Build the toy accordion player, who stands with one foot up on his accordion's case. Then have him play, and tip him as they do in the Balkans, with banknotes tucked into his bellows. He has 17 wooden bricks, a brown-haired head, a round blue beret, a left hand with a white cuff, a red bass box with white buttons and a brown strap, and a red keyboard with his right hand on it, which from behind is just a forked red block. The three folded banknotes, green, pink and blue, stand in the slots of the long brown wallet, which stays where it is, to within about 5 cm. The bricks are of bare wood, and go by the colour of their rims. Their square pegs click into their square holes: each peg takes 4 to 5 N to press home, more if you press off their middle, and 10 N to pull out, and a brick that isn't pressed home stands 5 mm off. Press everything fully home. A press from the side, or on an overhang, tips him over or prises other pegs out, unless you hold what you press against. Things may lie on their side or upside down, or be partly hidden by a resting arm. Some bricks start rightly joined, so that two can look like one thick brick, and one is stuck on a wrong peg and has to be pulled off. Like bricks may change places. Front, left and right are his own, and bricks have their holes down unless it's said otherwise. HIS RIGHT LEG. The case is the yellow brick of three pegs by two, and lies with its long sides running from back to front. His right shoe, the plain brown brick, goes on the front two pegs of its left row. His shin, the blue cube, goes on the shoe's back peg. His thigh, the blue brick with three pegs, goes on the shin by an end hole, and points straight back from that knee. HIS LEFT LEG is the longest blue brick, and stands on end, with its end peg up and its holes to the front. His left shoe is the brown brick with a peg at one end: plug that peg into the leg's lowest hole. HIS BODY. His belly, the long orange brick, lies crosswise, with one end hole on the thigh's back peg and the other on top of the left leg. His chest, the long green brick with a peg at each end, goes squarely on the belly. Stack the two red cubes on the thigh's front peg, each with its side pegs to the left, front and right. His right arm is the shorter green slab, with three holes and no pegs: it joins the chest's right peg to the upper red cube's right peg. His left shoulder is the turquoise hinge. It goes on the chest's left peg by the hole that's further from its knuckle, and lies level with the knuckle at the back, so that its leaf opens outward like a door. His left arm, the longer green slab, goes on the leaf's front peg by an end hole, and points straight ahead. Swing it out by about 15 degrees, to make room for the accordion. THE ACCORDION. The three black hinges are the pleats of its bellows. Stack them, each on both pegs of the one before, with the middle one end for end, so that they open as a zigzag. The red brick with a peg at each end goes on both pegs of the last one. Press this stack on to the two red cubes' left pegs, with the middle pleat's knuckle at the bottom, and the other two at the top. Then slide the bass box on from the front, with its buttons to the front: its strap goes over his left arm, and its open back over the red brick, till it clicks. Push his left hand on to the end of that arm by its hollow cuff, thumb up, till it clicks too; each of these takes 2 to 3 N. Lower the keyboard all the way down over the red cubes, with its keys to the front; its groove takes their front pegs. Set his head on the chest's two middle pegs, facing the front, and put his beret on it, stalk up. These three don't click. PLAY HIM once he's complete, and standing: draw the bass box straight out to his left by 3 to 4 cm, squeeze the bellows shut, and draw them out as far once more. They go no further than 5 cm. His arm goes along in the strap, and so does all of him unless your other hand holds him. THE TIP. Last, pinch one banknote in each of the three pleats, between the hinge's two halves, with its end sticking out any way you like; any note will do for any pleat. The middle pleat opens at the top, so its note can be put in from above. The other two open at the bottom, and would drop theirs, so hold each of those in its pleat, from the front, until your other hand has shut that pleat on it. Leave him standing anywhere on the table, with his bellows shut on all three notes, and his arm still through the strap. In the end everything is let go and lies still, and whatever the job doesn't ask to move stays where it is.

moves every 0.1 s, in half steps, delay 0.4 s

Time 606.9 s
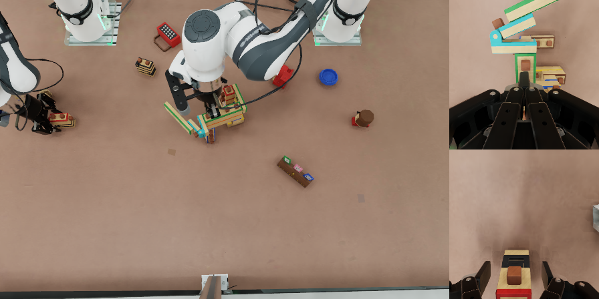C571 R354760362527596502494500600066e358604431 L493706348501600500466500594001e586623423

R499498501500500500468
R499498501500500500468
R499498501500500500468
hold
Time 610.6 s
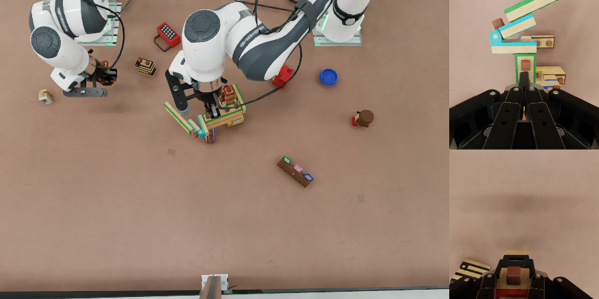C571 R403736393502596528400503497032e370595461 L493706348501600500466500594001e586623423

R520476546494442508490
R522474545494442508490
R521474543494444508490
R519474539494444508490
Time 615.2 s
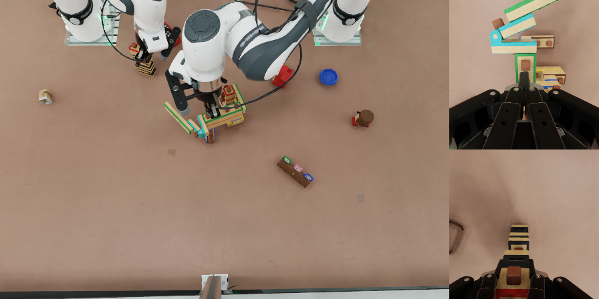C571 R433739419474596509465500406032e377595465 L493706348501600500466500594001e586623423

R499504499
R499506499500498500490
R499508499
R500508500
R500508500
R501508501
R501508501
R503508500
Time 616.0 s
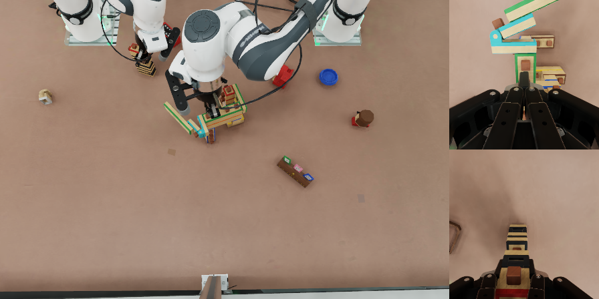C571 R432740418474596508466499406032e377595465 L493706348501600500466500594001e586623423

R503506500
R503506500
R503504500
R503504500
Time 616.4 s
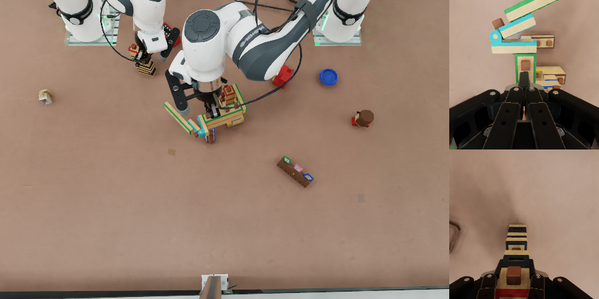C571 R432740418474596508466499406032e377595464 L493706348501600500466500594001e586623423

R503504500
R504504502
R504504502
R504504502
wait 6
R503498497
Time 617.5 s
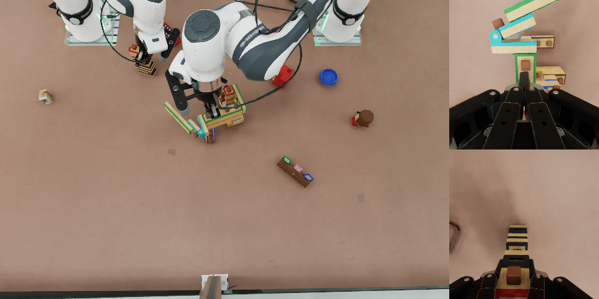C571 R432741419474596508466499406032e377596464 L493706348501600500466500594001e586623423

R503498497
R503498497
R504498499
hold
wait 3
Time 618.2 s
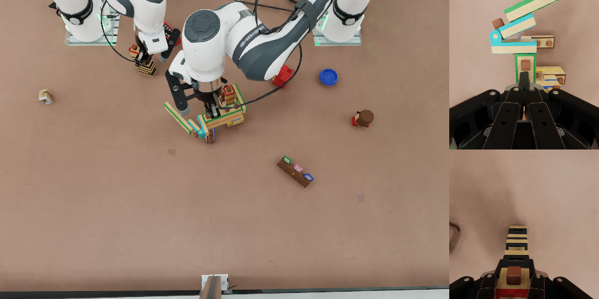C571 R432741418474596508466499406032e378596463 L493706348501600500466500594001e586623423

hold
R496498501
R494498503
R494498503
R494498503
R494498503
R494498503
R494498503
R494498503
R496498501
R496498501
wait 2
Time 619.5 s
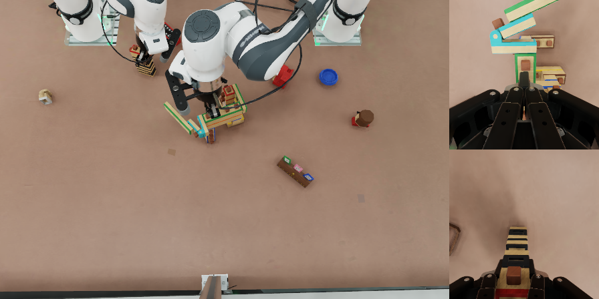C571 R433741418474596509466499406032e378596463 L493706348501600500466500594001e586623423

hold
R499504501
R497508500
R499512501
R499516501
R500520500
R501522499
R503520500
R504518499
R503520500501500499490
R504522502
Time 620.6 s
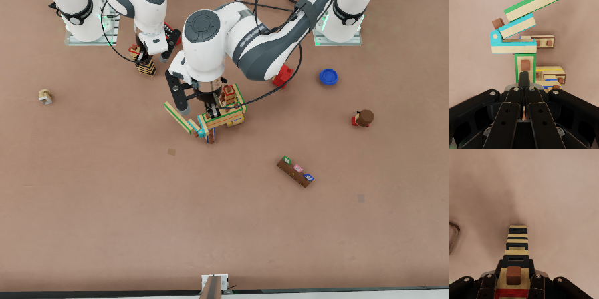C571 R432742419473596509466499406032e378596462 L493706348501600500466500594001e586623423

R503524503
R503528503
R503530506503502497490
R501536507
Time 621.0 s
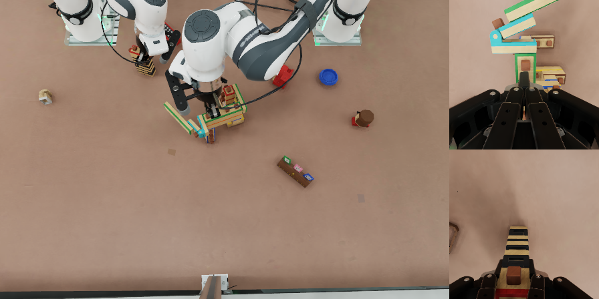C571 R432743419473596510466500406032e379596461 L493706348501600500466500594001e586623423

R501538510
R499542511
R499544514506500497490
R498546515
R496544517
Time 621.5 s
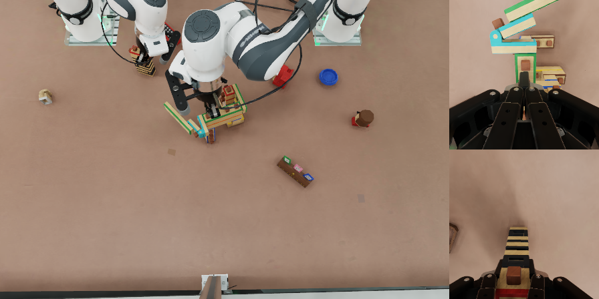C571 R432744419473596510466500406032e379596461 L493706348501600500466500594001e586623423

R496544517
R499534511503500497490
R501522507
R504512502500500497490
R506500497
R506500497
R506500497
R506500497
R506500497
R506500497
R506500497
R506500497
R506500497
R506500497499500499520
R506500497499500499520
R503500500499500499520
R503502500500500500512
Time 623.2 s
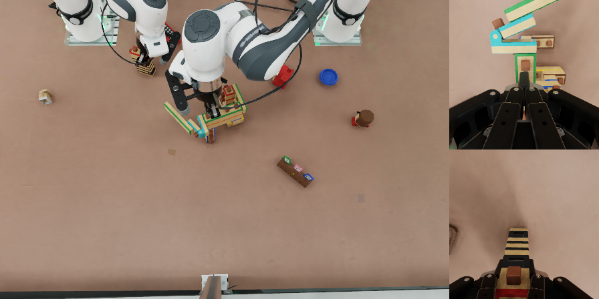C571 R432744419473596510466500406032e379596460 L493706348501600500466500594001e586623423

hold
hold
hold
hold
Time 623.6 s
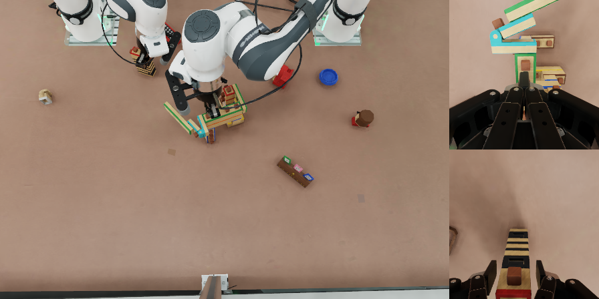C571 R433744418474596510466500406052e379596460 L493706348501600500466500594001e586623423

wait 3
R506480500
R511460498
R519422497500494503500
R526390498498490504500
R522390510497474508500
R516404521495460510500
R505436533494452514537
R493460534494448517537
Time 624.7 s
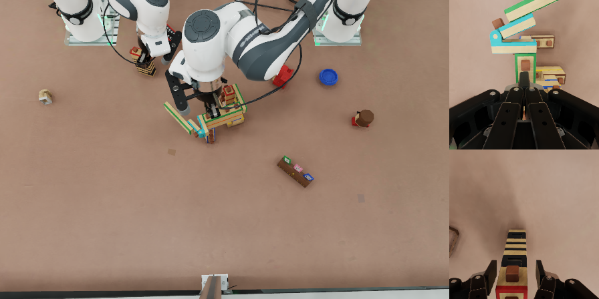C571 R435739416472596509467499406052e378596462 L493706348501600500466500594001e586623423

R484480528491446519536
R483488523491444519521
R479492522491444519508
R478494523492444521500
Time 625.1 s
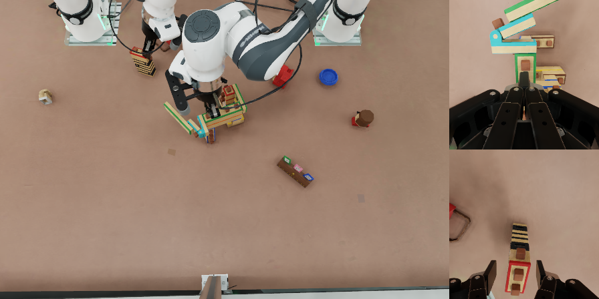C571 R439728419467594500486496401067e376595468 L493706348501600500466500594001e586623423

R475496523492444521500
R476496521492444521500
R475496520489444521500
R475494520489442521500
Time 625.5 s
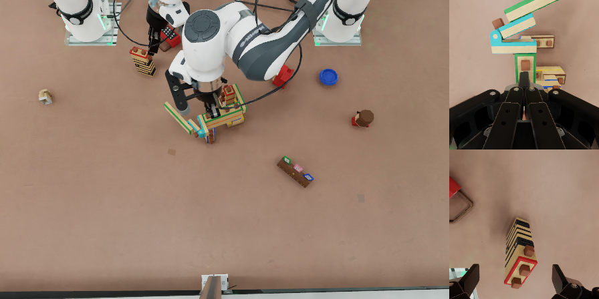C571 R439727423460591487513492401089e376595471 L493706348501600500466500594001e586623423

R475494520489442521500
R475492517489442521500
R475490514488444519500
R475488514488444519500
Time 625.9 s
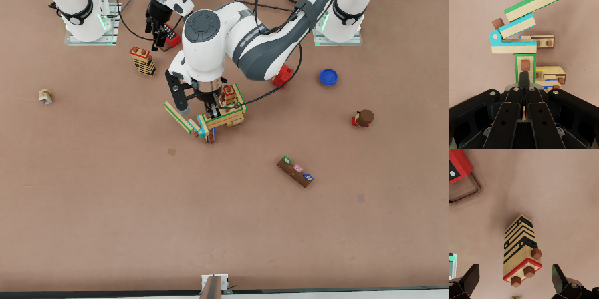C571 R438728426457586473540491409089e377595473 L493706348501600500466500594001e586623423

R477488513488442519500
R478488512486442518500
R478492506486442518500
R479496503488442516500
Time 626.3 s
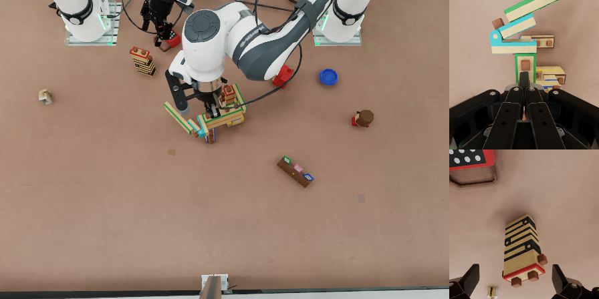C571 R437729430459581459564493423089e376595475 L493706348501600500466500594001e586623423

R474512489488442516500
R470522476489446515500
R472520475491460511500
R473520470495476507500
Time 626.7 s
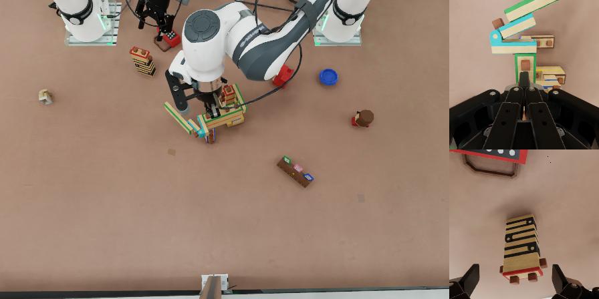C571 R436730434464575445582497443089e374595479 L493706348501600500466500594001e586623423

R480514469496484504500
R486514470499490501500
R486516472499494501500
R487516480
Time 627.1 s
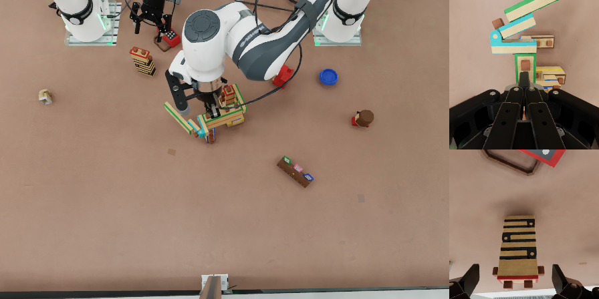C571 R433734432472571436592501461089e373596480 L493706348501600500466500594001e586623423

R485518484
R485522487
R485524487
R485526487
